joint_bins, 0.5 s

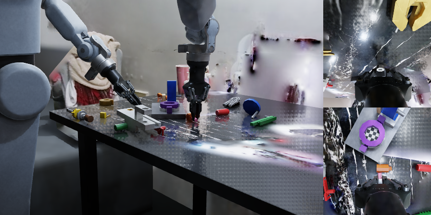R joints 14 59 -82 71 28 -40 -53, 525 -191 15, -1 3 -100, 99 -13 -2, 11. L joints -14 -43 103 -94 104 3 -1, 488 78 16, 35 -61 -71, 86 50 0, 23. Camera -278 -1018 304, 61 76 -22, 78 -62 0

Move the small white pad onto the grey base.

128 128 128 128 128 128 128 0 130 126 127 130 128 130 128 0
